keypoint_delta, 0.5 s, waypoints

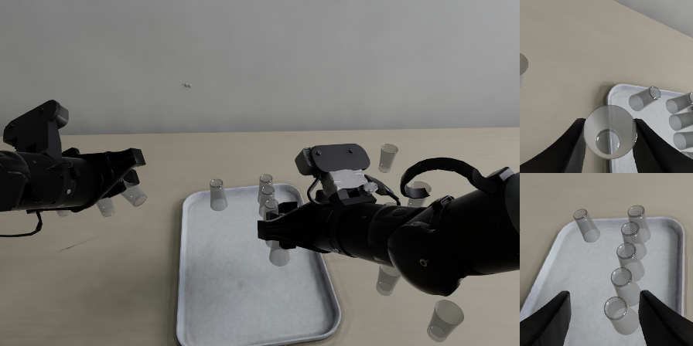R 37 352 338, -47 57 68, 88 30 36, 50. L -203 316 379, 23 64 74, 91 -41 6, 32. Camera 462, -1 63 78, 100 2 0

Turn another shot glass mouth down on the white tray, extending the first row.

R496484507483422521450498481 L565501476538448503581483492
